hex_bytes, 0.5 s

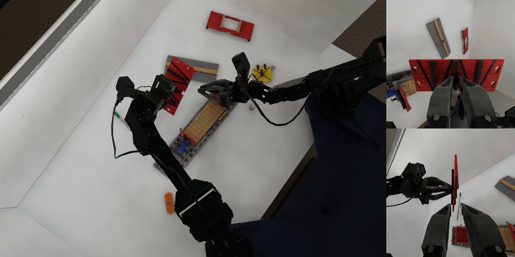R 28 994 333, -91 35 21, 40 68 61, 18. L -67 1019 344, 41 69 59, 39 -72 57, 8. Camera 1280, 0 98 21, 100 0 0

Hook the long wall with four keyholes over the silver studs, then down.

7F580684F7FA7F182BC0E8017FE805800800800FFF
